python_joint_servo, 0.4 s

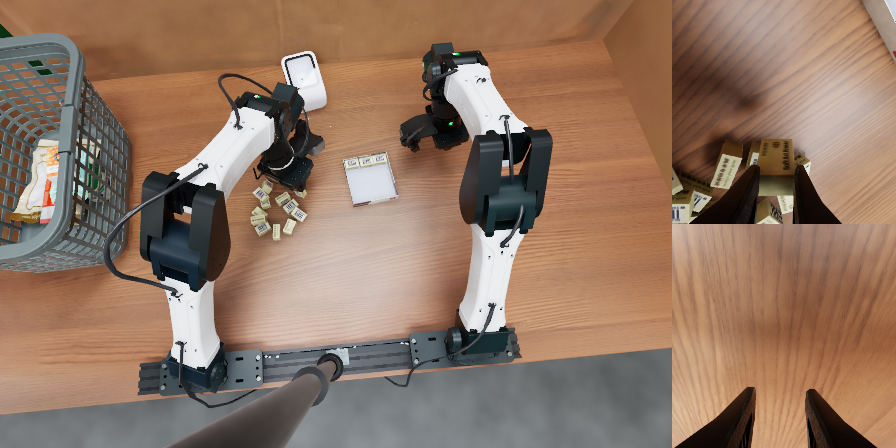R joints 0 132 111 -70 15 -95, 446 -295 68, 2 -27 -96, 100 10 -1, 27. L joints -23 126 101 -68 12 13, 367 54 71, -12 -18 -98, -58 -78 21, 19. Camera 20 -10 824, 32 -2 -95, -9 -100 -1
right.servo_j([0.007, 2.304, 1.929, -1.224, 0.264, -1.653])
right.gripper.move(0.027)
left.servo_j([-0.393, 2.201, 1.767, -1.185, 0.203, 0.226])
left.gripper.move(0.019)

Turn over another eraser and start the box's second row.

left.servo_j([-0.343, 2.118, 1.708, -1.153, 0.353, -0.093])
left.gripper.move(0.013)
